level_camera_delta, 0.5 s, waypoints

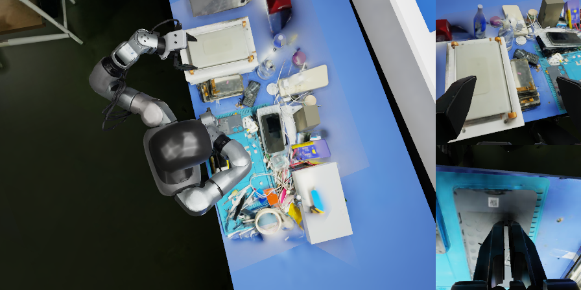R -42 1210 128, 0 100 -1, -26 1 96, 3. L -84 952 327, 82 57 -1, 0 -3 -100, 82. Camera 1225, -1 100 5, 100 1 0

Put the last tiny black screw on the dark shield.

R523475441499501501497 L500500500
